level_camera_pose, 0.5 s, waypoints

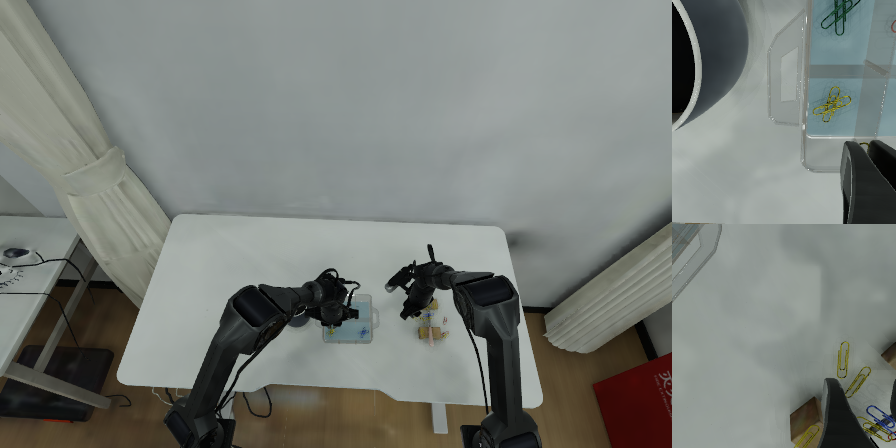R 223 1072 434, 0 100 -2, 70 1 71, 32. L -21 1052 386, 0 100 -1, 100 0 -2, 7. Camera 1135, -1 82 57, 100 1 0
R556768359500600498570501571032 L495763346500600499600500498007

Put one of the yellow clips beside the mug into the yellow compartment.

R556768359500600498570501571033 L495764346499600498600501498000
